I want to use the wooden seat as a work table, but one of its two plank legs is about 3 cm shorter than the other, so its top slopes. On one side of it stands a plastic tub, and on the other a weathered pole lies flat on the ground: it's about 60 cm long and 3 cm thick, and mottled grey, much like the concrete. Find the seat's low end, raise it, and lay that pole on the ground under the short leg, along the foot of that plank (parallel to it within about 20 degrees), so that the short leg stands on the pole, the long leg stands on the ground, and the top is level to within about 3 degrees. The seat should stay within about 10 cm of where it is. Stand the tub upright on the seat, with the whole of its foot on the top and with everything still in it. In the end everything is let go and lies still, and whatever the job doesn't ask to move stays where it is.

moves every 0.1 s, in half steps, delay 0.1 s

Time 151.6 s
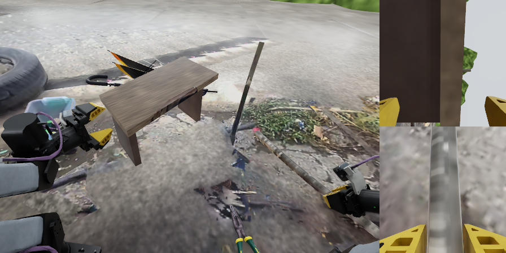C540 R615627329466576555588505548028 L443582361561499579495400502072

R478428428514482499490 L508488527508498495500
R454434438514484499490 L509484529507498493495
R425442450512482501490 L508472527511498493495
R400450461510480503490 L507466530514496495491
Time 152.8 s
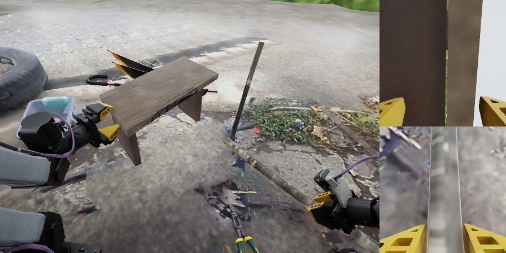C540 R589618316458576549576500565028 L447584366561497579493400501062

R448478549509508507490 L497474514508500497500
R459478554508514505490 L497474514508500497500
R457478562510514503490 L497478512506500497500
R442478569512510501490 L499486506
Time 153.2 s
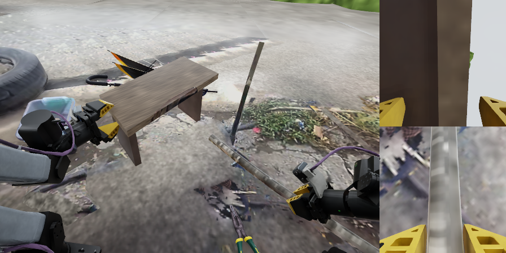C540 R577619321455576546575505566028 L447582367561495579493400499062

R459474562516510503490 L498492502
R466470569516514503490
R460468576518514500490
R443470583518508500490
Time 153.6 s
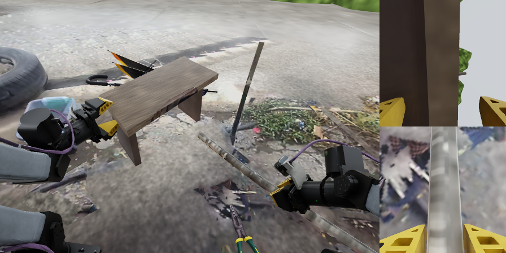C540 R568620326454577544574506567028 L447581368561493579492400498062

R456466574520506502490
R461458586524510502490
R452448597528510502490
R435442606530506501490
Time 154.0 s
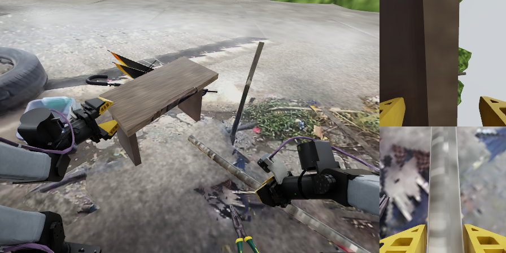C540 R559623330455580539574509567028 L447581368561493579492400498062

R447434601533504505490
R447430603535506505490
R439434602533506507490
R423434605533504505490
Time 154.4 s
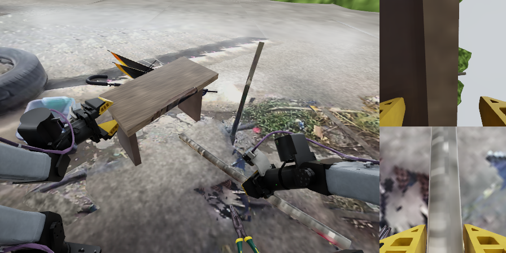C540 R550624336456581538573508568028 L447581368561493579492400498062

R434432594533504509490
R431432586533508509490
R425436581531510509490
R407438580529508510490
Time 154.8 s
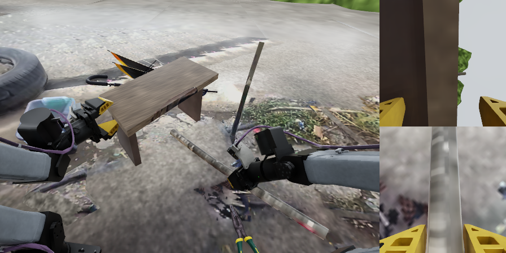C540 R540625342457581539573506568028 L447580368561493579492400498062

R422434577531508511490
R424436573529510512490
R420436567529512512490
R399438567529512512490
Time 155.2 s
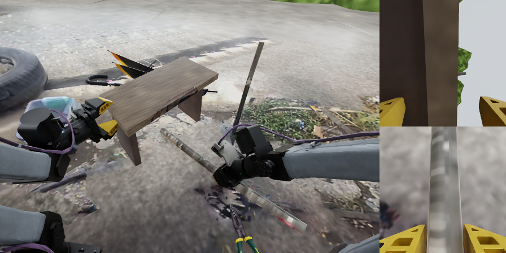C540 R529625344458582539573505568028 L447580368561493579492400498062

R417438561527510514490
R417440559527512514490
R413440560527514516490
R397440563527514514490
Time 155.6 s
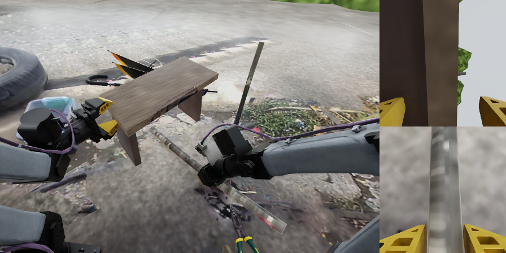C540 R518626345459582540573503568028 L447580368561493579492400498062

R411440556525510516490
R413444556525512516490
R413452556523512516490
R401456557523514516490
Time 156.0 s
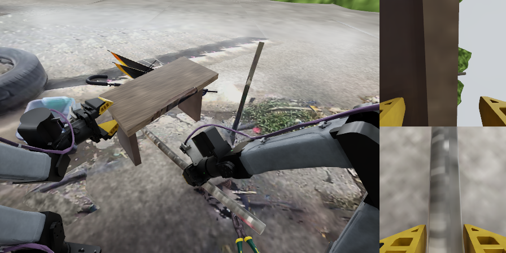C540 R506628347460581542574502567028 L447580368561493579492400498062

R412456550523510516490
R424458545521510516490
R436460544521510516490
R436464544520508516490
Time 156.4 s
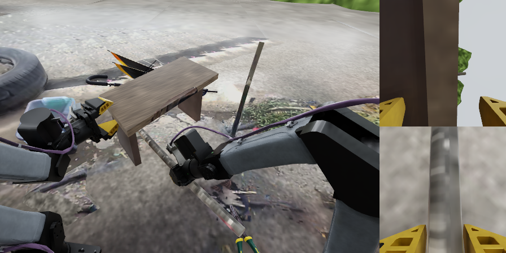C540 R496630348461581545576501565028 L447580368561493579492400498062

R439466541519506514490
R445464539519506514490
R451462536517504513490
R453464534517504513490
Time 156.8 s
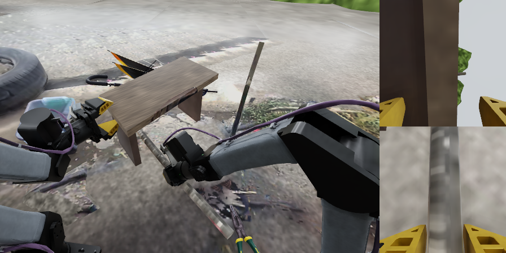C540 R491632349461579547577500564028 L447580368561493579492400498062

R455466534515504513490
R457470532515504513490
R457472532515504513490
R459472532515504513490
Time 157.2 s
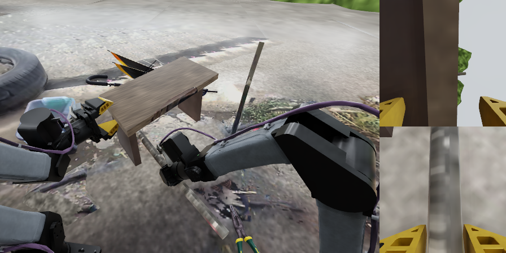C540 R489632350461579548577500563028 L447580368561493579492400498062

R463472531513502513490
R469472531513502513490
R471472531513502513490
R471472531513502513490
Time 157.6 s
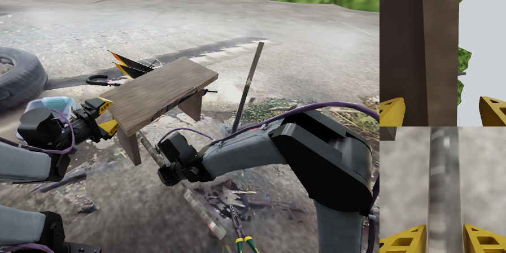C540 R488632350461579548578500563028 L447581368561493579492400498062

R471472531513502513490
R471472531513502513490
R471472531513502513490
R471472531513502513490
R471474531513502513490 L500500500502500500495
R471472531513502513490 L500500500502500500495
R471472531513502513490 L500500500502500500490
R471472531513502513490 L500496498502500500490
R471472531513502513490 L500494498504500500490
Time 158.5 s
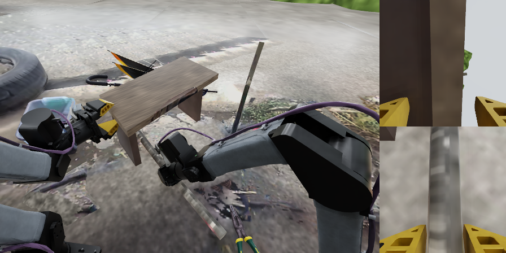C540 R488632350461579548578500563028 L447581368561494579492400499052

R471472531513502513490 L500494498504500500490
R471472531513502513490 L502494498502500500490
R471472531513502513490 L502498498502500500490
R471472531513502513490 L500500498500500500490
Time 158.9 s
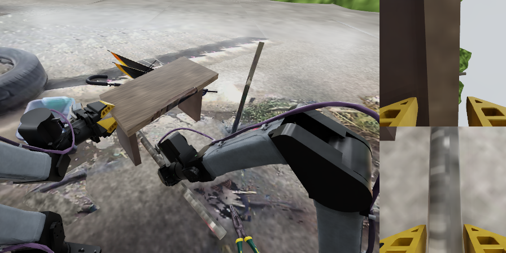C540 R488632350461579548578500563028 L447581368561493579492400498037

R471472531513502513490 L500500498500500500490
R471472531513502513490 L500502498500500500490
R471474531513502513490 L502502498500500500490
R471474531513502513490 L500502498500500500490
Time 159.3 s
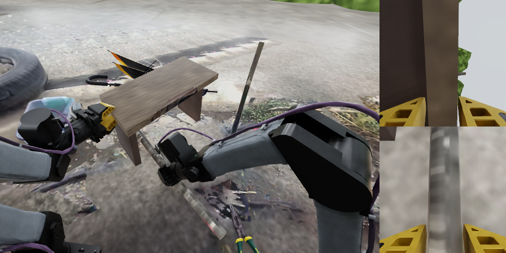C540 R488632350461579548578500563028 L447580368561493579492400497023

R471472531513502513490 L500502498498500498490
R471472531513502513490 L500502498498500498495
R471472531513502513490 L500502498498500498495
R478468524507502507490 L502478500498500500495
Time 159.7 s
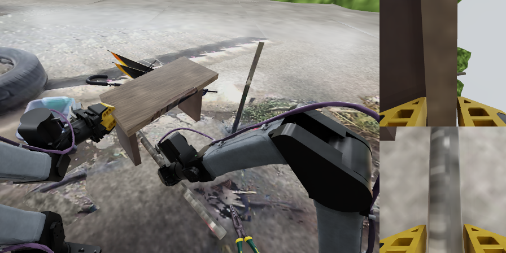C540 R488632350461579548578500563028 L447580368561493579492400497022

R485462515502502504490 L502454502498500500505
R477460516500502502490 L515430511493500507500
R471460515 L522412518495500510500
R467460517502500504490 L524408520499500510500
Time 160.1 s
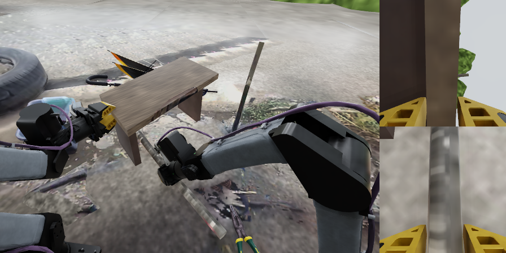C540 R487632350463580547578499563028 L448579368561499580494400503023

R471464517505500506490 L524414522501500508500
R475464516507500505490 L524420520501500508500
R477466518507500507490 L524424518503500508500
R477466518507500507490 L521430516503500506500
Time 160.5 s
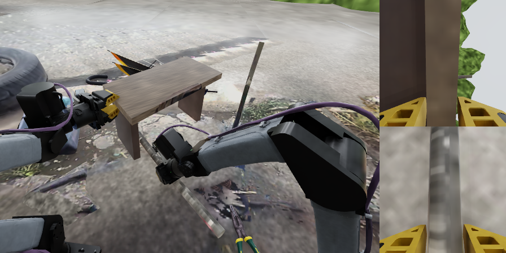C540 R486631350464582546578499562028 L451572372561507579501400508023

R477466518507500507490 L517440511
R477466518509500507490 L517444509506500501500
R479468516509500507490 L517448509506500501500
R483470514509500507490 L517446511504500502500
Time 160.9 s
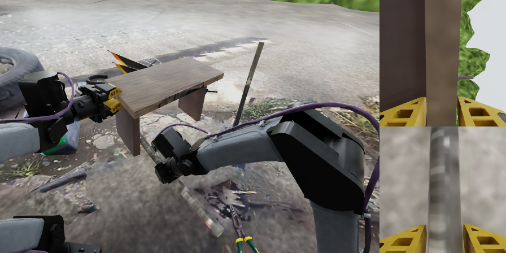C540 R485630350464582545578500562028 L453568373561510579504401510023

R489476513507500505490 L519446512504500504500
R493480513507502505490 L519448512
R495484510504502504490 L517452513504500504500
R497486508504500504490 L513456509506500501500
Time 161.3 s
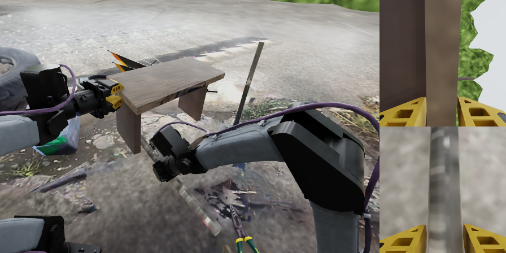C540 R484629350463581546578500563028 L454566374560513579506401512023

R497486508504502504490 L511460507508500499500
R499490508 L508464505508502499500
R499490508 L508464505508502499500
R499490506 L508464505508502499500
R499490506 L508464505508500499500
R499490506 L508464505508500499500
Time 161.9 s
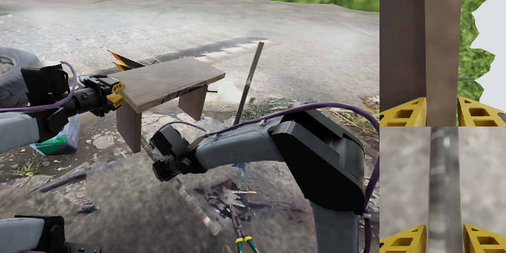C540 R484628351463580546578500563028 L455565375560514579507401512023

R498492504 L508464505508502499500
R500494504 L508464505508502499500
R500494502 L508464505508502499500
R500494500 L508464505508502499500
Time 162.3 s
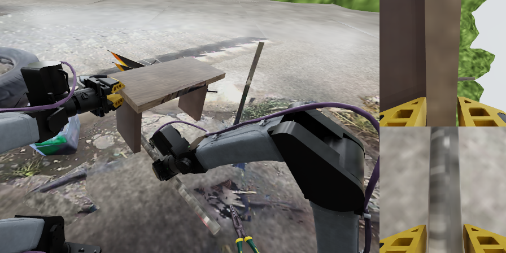C540 R483628351462580547578500562028 L455565375560514579507401512023

R500496500 L508464505508500499500
R500496500 L508464505508500499500
L507466505508500499500
L506468503508502497500
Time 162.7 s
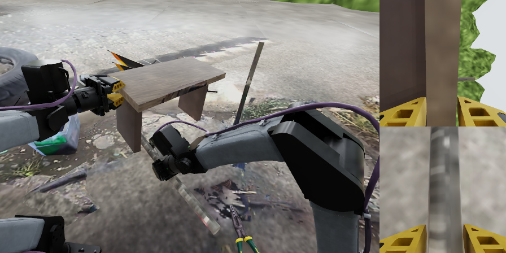C540 R483628351462580547578500562028 L455565375560515579507401513023

L504472502510500497500
L502474502510500497500
L502474502510500497500
L502474502510500497500
L502474502510500497500
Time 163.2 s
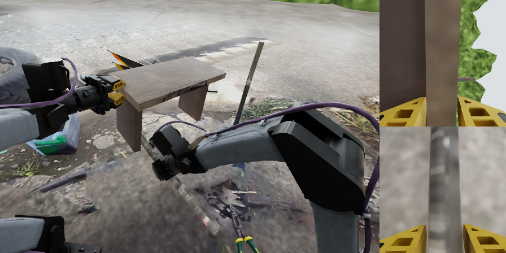C540 R483628351462580547578500562028 L456564375560515579508401513023

L500476502510500497500
L500476502510500497500
L500478502508500497500
R480498484 L500478500508502497500
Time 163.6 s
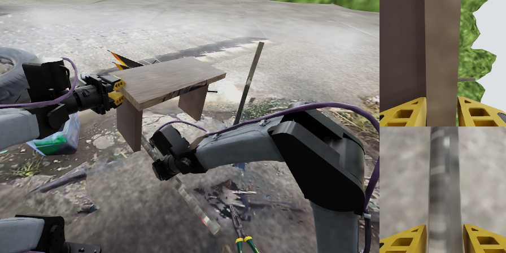C540 R483628351462579547578500562028 L456564375560515579507401513023

R461498467 L500478500508500497500
R442500453 L500480500508500497500
R431508442 L500480500508500497500
R456528452495500494490 L498486498506500499500
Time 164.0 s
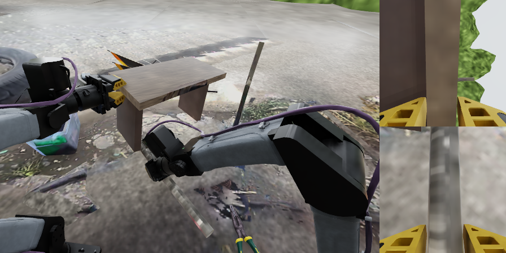C540 R477624348460577550579501562028 L456563376560514579507401512023

R469542465493498493490 L496496498
R471548468493492495490 L489506493504500498500
R473554470493490493490 L483516489506500495500
R475558472493488493490 L482526483507500493500
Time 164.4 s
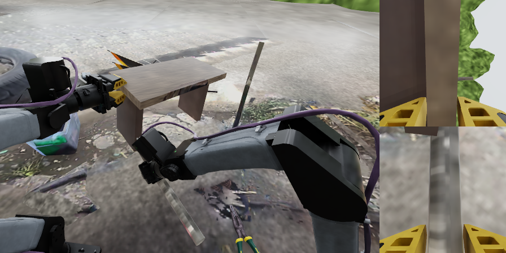C540 R475623347463576553582500558028 L456563376560513579507401511023

R478562474493488495490 L480534480507500493500
R478562474492488495490 L478538478505500493500
R480560474492486495490 L478540478503498494500
R480556476494488497490 L478542478503498494500
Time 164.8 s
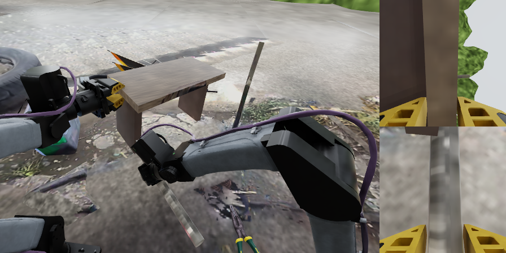C540 R475625346464577552582499558028 L455565374562507578503400507022

R480552476494488497490 L478542478503498494500
R480548478494488499490 L480542480
R480542478496488498490 L482542481502498496500
R480536480496488498490 L485542485
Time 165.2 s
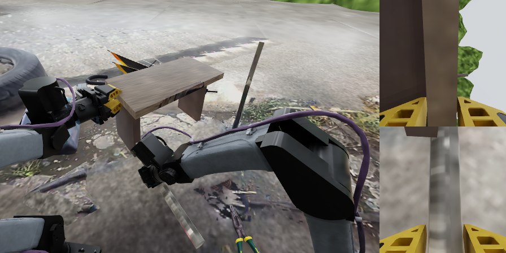C540 R475628346464578551581499558028 L453569372562503579500400504022

R478534480498488500490 L487544489
R478530482498490500490 L489546491
R480526482498490500490 L489548493
R482524483498490500490 L491550493494498501500
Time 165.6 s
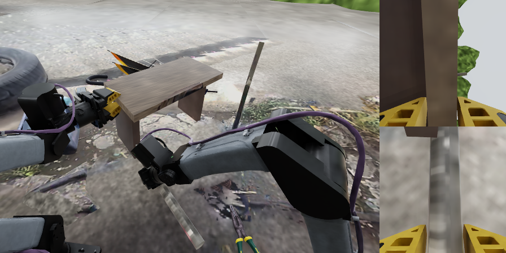C540 R475629345465579551581499558028 L452571371562500578498400502022

R485518485498492500490 L493554495494496503500
R489514485498492500490 L492552495492496503500
R491510485496492500490 L493550495492496503500
R493506485496492500490 L495548494490496505500
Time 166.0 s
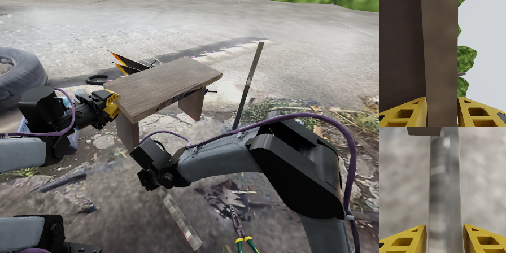C540 R474631346465578551581498558028 L451572371562498578496400500022

R493506485496492500490 L495548494490496505500
R493506485496492500490 L495548494490496505500
R493504485496492498490 L495548494490496505500
R495504486496492498490 L495548494490496505500
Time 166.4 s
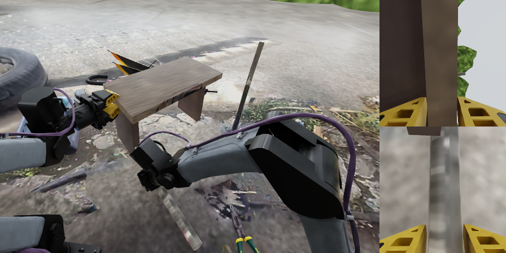C540 R474631346464578551581499558028 L451572371562498578496400500022

R495504486496492498490 L495548494490496505500
R495504486496492498490 L495548494490496505500
R493502489496492498490 L496526496492496505500
R493500489496492498490 L498508498492496505500
R493500491496492498490 L498494498494496503500
R491498489496492498490 L502484502492496505500
R491498489496492498490 L504478502492496505500
R491498489496492496490 L504476502492496505500
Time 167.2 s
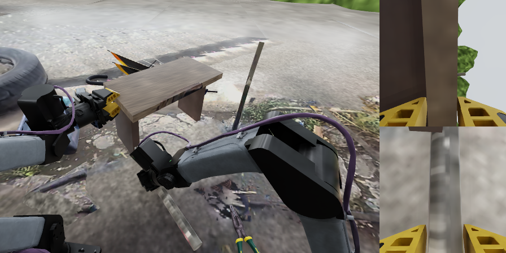C540 R473631345463578550580499560028 L452570372562499578497400501022

R498496496 L502478500494496505500
R522500520497512492490 L500480498494496505500
R543500550501528492490 L502480498494496505500
R552500564503534490490 L502480498494496505500
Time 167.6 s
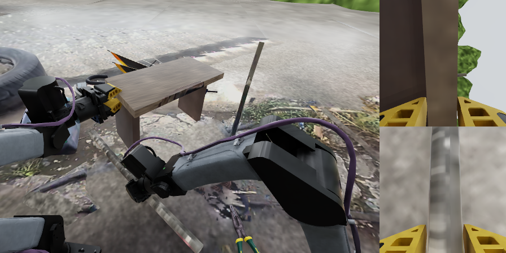C540 R465631334452578539567505574028 L453568373562502578499400503022

R551502560505534490490 L504480500494496505500
R547504550505530488490 L502484498496496504500
R539508529505524488490 L500488496496496502500
R532510517503518488490 L497492494
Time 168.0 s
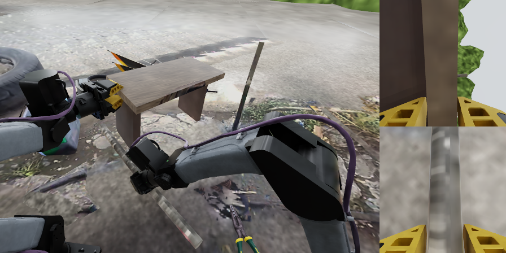C540 R468630341454578543573505569028 L454566374562504578501400505022

R527508514503516490490 L495492492
R523506512505514490490 L495492492
R517504511505510492490 L495494492
R511502509506508495490 L495494492
